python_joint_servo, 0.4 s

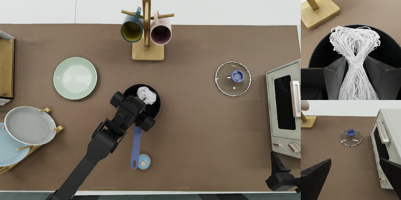R joints 0 70 73 -43 -1 -1, 355 -411 271, 76 1 -65, 2 -100 0, 86. L joints -35 144 131 -35 0 5, 527 38 87, 55 -39 -74, -63 -77 -6, 34. Camera 465 -2 749, 11 0 -99, 0 -100 0
right.servo_j([-0.003, 1.225, 1.277, -0.759, -0.014, -0.017])
right.gripper.move(0.086)
left.servo_j([-0.619, 2.514, 2.292, -0.618, 0.002, 0.089])
left.gripper.move(0.034)

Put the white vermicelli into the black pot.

left.servo_j([-0.619, 2.543, 2.267, -0.585, 0.003, 0.088])
left.gripper.move(0.030)
